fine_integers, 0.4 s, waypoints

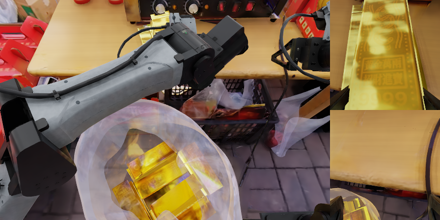R 380 -326 97, 63 25 -73, 14 -97 -21, 86. L 408 -30 74, 79 19 -58, 18 -98 -7, 60. Camera 38 6 450, 49 -2 -87, -3 -100 1
38043,-32551,9680,-27126,-851,-9992,8598,40821,-3018,7421,-26669,-1990,-13514,5952

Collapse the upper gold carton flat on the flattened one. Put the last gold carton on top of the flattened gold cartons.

38406,-35196,12889,-26300,-1534,-11484,8694,40484,-1241,5669,-25613,-1574,-13076,5631
